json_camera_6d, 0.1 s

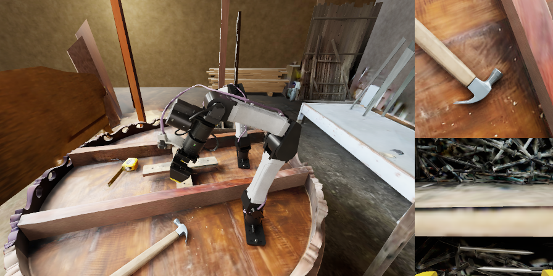R 63 -115 1384, -15 87 47, 5 -47 88, 49. L -91 97 568, -48 75 45, 9 -47 88, 94. Camera 663, 0 -88 -48
{"right": {"position": [0.063, -0.115, 1.384], "rotation": [-0.988, -0.152, -0.026, 0.048, -0.466, 0.883], "gripper": 0.049}, "left": {"position": [-0.091, 0.097, 0.568], "rotation": [-0.875, -0.459, -0.153, 0.093, -0.469, 0.878], "gripper": 0.094}}

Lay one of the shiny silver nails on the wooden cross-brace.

{"right": {"position": [0.057, -0.102, 1.397], "rotation": [-0.988, -0.154, -0.015, 0.060, -0.468, 0.882], "gripper": 0.050}, "left": {"position": [-0.091, 0.097, 0.568], "rotation": [-0.875, -0.459, -0.153, 0.093, -0.469, 0.878], "gripper": 0.094}}
